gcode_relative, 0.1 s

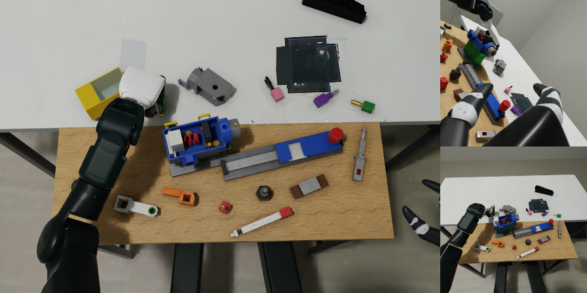R 337 -298 230, 56 83 -5, 68 -42 61, 49, tips 10 63 189, 26 128 188, 7 87 132, -14 98 127, -34 112 121. L 587 181 37, 12 -25 -96, 99 0 12, 21, tips 11 104 181, 1 134 195, 15 94 146, 37 102 140, 57 114 131. Camera 180 39 1017, 29 0 -96, 1 -100 0

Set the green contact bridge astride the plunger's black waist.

T1 G91 G1 X0.0 Y0.0 Z0.0 A0.0 B0.0 C0.0 S55.4
T2 G91 G1 X-2.7 Y0.7 Z11.7 A0.1 B0.2 C0.0 S0.0
